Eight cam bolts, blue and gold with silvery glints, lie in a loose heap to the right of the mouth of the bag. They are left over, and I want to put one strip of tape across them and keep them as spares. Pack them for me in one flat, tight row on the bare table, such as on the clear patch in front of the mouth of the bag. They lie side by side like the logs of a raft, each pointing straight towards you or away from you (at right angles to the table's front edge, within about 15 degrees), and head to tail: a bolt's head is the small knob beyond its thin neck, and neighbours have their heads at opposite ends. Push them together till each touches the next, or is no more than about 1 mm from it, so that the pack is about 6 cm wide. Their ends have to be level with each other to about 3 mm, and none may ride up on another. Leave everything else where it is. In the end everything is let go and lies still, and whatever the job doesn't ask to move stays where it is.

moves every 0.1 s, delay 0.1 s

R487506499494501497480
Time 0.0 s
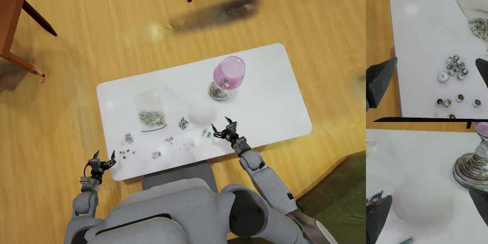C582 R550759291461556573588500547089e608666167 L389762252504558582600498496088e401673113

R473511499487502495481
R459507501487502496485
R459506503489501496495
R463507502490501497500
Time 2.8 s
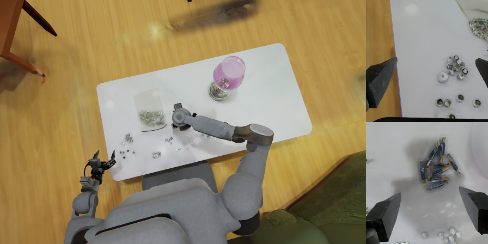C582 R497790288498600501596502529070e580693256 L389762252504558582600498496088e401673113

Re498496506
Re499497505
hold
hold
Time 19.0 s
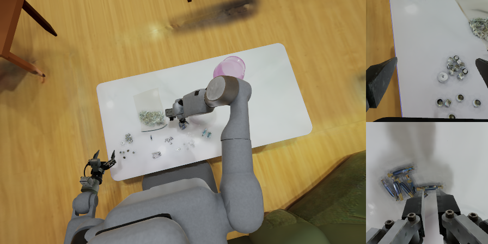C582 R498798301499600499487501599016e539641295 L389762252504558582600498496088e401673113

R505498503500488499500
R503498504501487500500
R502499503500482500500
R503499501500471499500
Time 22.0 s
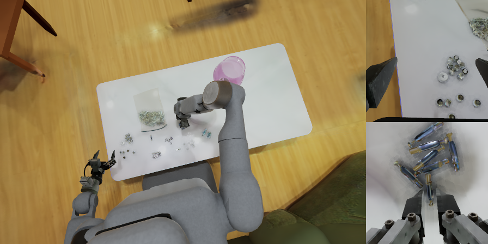C582 R499807302501600499400501490016e537649294 L389762252504558582600498496088e401673113

R500500501500500500491
R500500500500500500492
R500500500500500500494
R500500500500500500495
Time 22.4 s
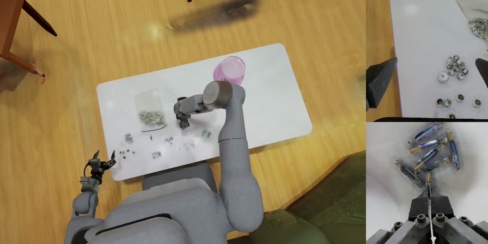C582 R499807302501600499400501491006e538649294 L389762252504558582600498496088e401673113

R500500500500500500495
R500500500500500500495
R500497500500500500504
R500494500
R500489500e513495501
R499485500e516493501
R498490499
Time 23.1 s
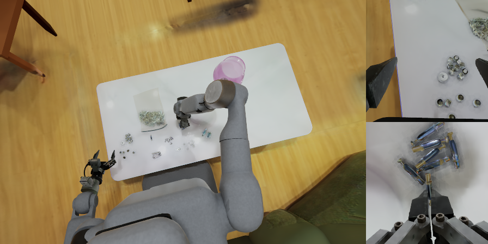C582 R500805302502600500400502491006e540648294 L389762252504558582600498496088e401673113

R497496500
hold
hold
R500499500500518500500
R500499500500536500500
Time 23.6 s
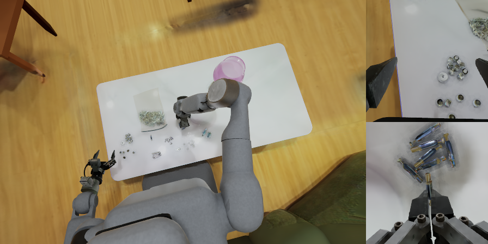C582 R499803302501600500400501496006e543648294 L389762252504558582600498496088e401673113

R500500498500541500500
R499501497500541501500e529520492
R498501497500542501500e531523490
R498501496499542501500
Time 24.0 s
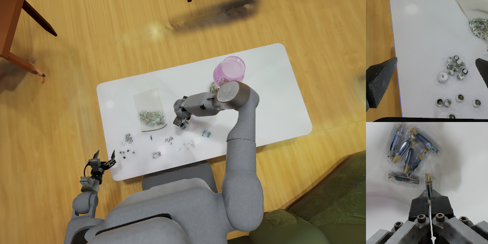C582 R501803303501600500415501553006e552653292 L389762252504558582600498496088e401673113

R496500496499541501500
R497500498500542501500
R491498494500533501500
R483496488499523501500
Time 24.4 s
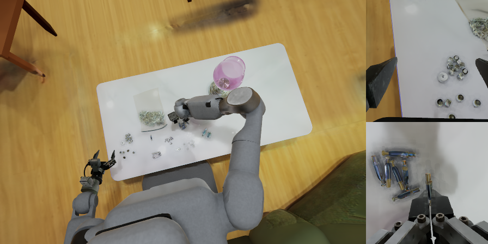C582 R501803302501600500460501592006e559660288 L389762252504558582600498496088e401673113

R474495483499519501500
R472495482500519501500
R474494486502517499500e453473517
R477495487502516499500
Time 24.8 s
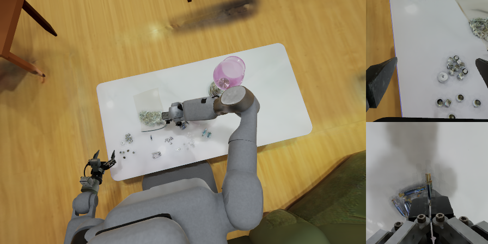C582 R491801295499600498492502600006e553660290 L389762252504558582600498496088e401673113

R476497485501516499500
R474499482500518499500e473500502
R472499483500518500500e476505500
R473499485500518500500
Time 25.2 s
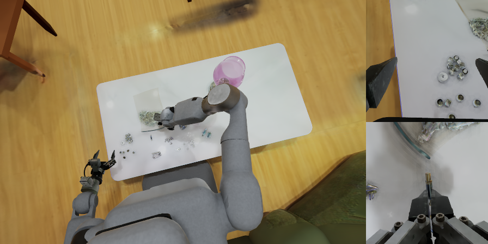C582 R481800289500600499520501598006e542658292 L389762252504558582600498496088e401673113

R473500483500518500500
R470501480500518501500
R469502480500519501500e477510496
R470502481500519501500e475508496
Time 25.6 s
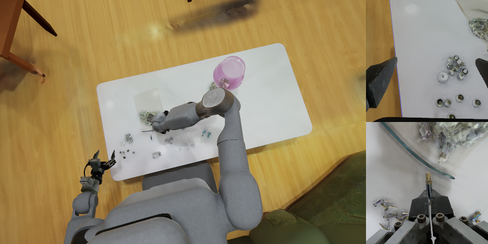C582 R471800282499600499547501588006e537664290 L389762252504558582600498496088e401673113

R472502485501518500500
R473504483500519500500
R473505482499518500500
R476505484499515500500
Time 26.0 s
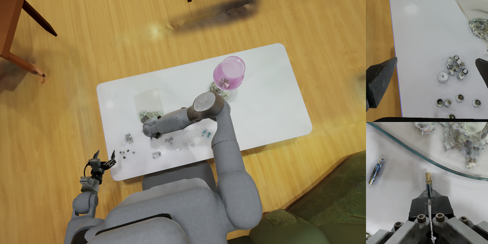C582 R460801276500600500570500571006e530669288 L389762252504558582600498496088e401673113

R481504488500512501500
R485504490500511501500e500521489
R489504491500510500500e502523488
R490504491499509500500
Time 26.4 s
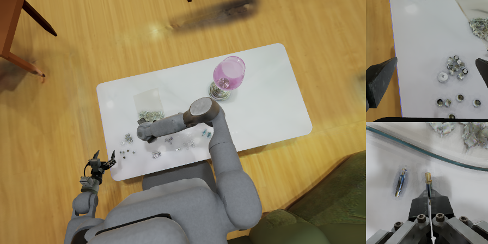C582 R454803272499600500582500558006e527675284 L389762252504558582600498496088e401673113

R492503493499508500500
R493501495500506500500
R494502495500510500500e505518489
R493503495500515500500e507523486
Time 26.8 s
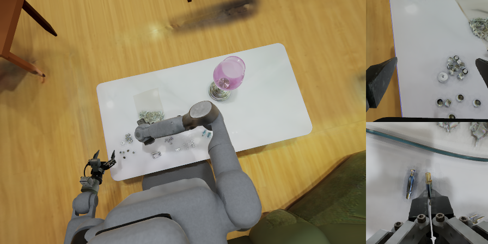C582 R451803270499600501588500548006e527680281 L389762252504558582600498496088e401673113

R495504493499513501500
R497503496499514501500
R498502498499518500500
R499501499500511500500
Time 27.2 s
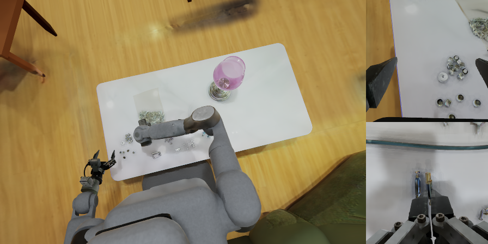C582 R449805269499600500596501528006e528687277 L389762252504558582600498496088e401673113

Re504508494
Re503507495
R500501497
hold
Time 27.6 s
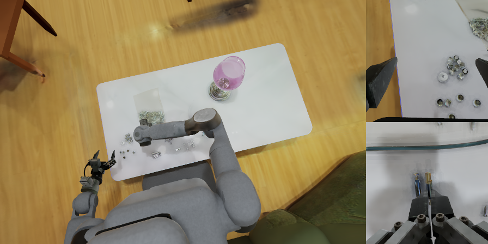C582 R449805269499600501598501522006e530689275 L389762252504558582600498496088e401673113

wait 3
R499502499
R498505498
R498506498
R499505498
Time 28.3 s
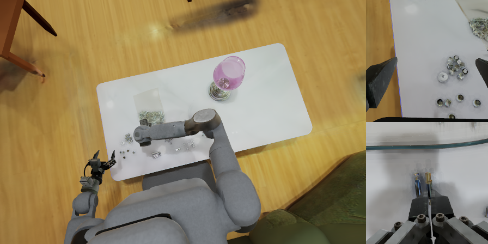C582 R449806268499600501598501522006e529690274 L389762252504558582600498496088e401673113

R500503499e501507494
R499502499e502508493
R499502498
hold
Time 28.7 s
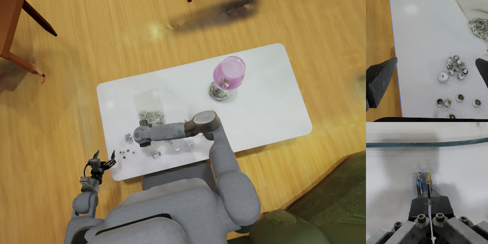C582 R448807268499600501597501523006e529692273 L389762252504558582600498496088e401673113

hold
hold
hold
R500500500499500500514
R500500500499500500506
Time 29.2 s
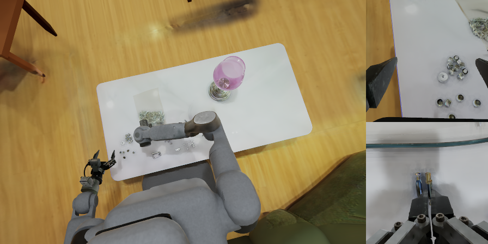C582 R448807268499600500597501522007e529692272 L389762252504558582600498496088e401673113

hold
hold
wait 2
R501496500
R501492500
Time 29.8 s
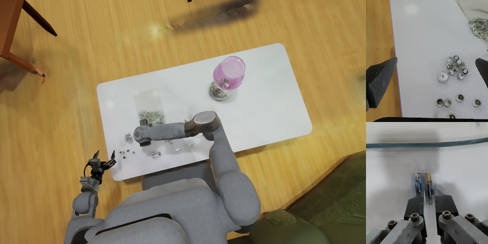C582 R448807268499600500597501522013e530692273 L389762252504558582600498496088e401673113

R501486501
R501482501
R512486505501508500500
R522491508501517500500e528505497
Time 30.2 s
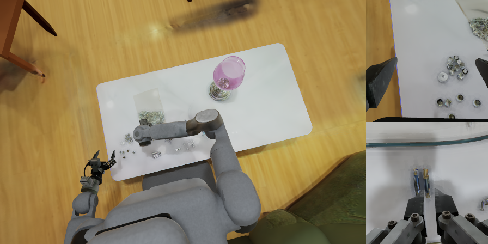C582 R450802268499600500598501520013e533691274 L389762252504558582600498496088e401673113

R532496509500519500500e536506495
R534497507499518500500
R525497505499512500500
R524497505499512500500
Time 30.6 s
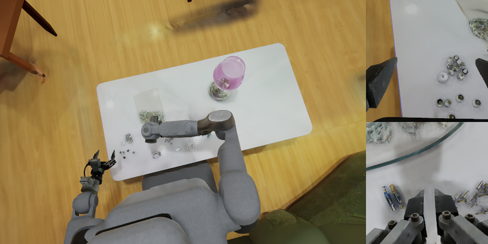C582 R461800272499600501600501495013e545692273 L389762252504558582600498496088e401673113

R529497507499516500500
R525499506500512500500
R525499506500512500500
R528497506500515501500
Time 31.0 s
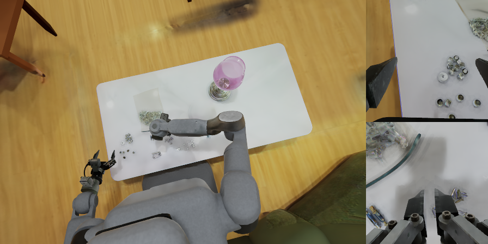C582 R471799275499600501597501476013e555691271 L389762252504558582600498496088e401673113

R525498507500512500500
R525498506499512500500
R528497507499515500500
R526499507500512500500
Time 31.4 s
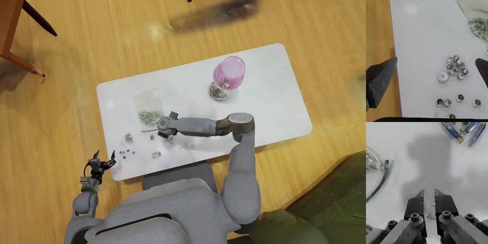C582 R481798278499600501591501458013e564690269 L389762252504558582600498496088e401673113

R522499505500511500500
R521498504500512500500
R522498507500511500500
R515499504500507500500
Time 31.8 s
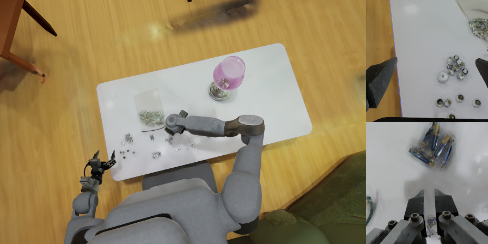C582 R490798281500600501582501442013e573689266 L389762252504558582600498496088e401673113

R512499503500508500500
R510498501500510501500
R510498502500509501500
R508499501500507500500
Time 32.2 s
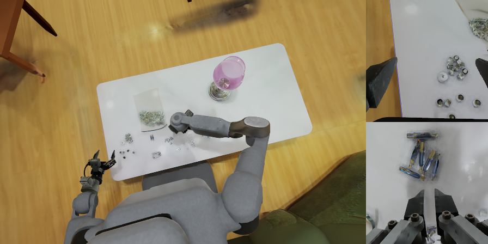C582 R495798283500600501574501433013e577689264 L389762252504558582600498496088e401673113

R505499501500505500500e505506490
R505499500499509500500e505509486
R506499499499514500500
R505499500500511500500
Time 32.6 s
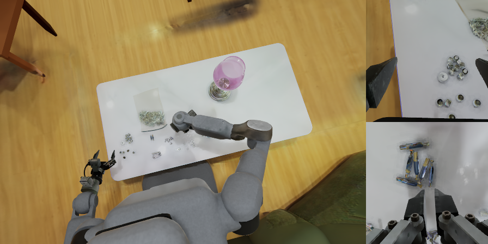C582 R498797284500600501565501424013e579690260 L389762252504558582600498496088e401673113

R503499500500509501500
R502499499500510501500e503509486
R502499499500507500500e501509489
R499500496
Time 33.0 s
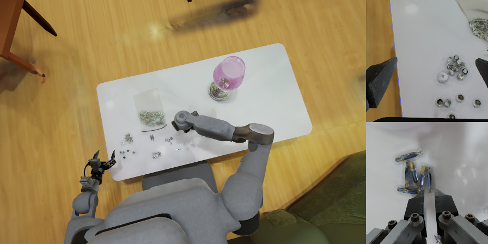C582 R500797284500600502553501415013e581692257 L389762252504558582600498496088e401673113

R496499498
R497499499
R497500498
R498500499
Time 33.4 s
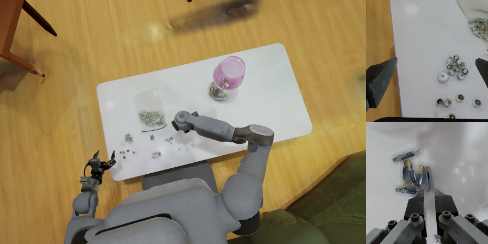C582 R500797284500600501552501415013e581693256 L389762252504558582600498496088e401673113

hold
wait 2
R501506501
R501511502
R502513502500502500500
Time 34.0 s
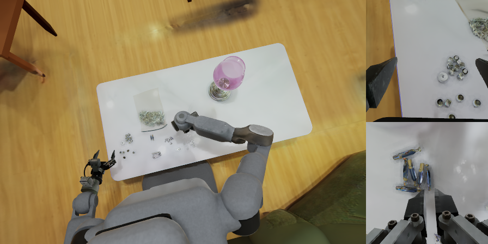C582 R499798284500600501552501415013e581694255 L389762252504558582600498496088e401673113

R502510501e497509491
R502508500e497509491
R500508498
R501508499
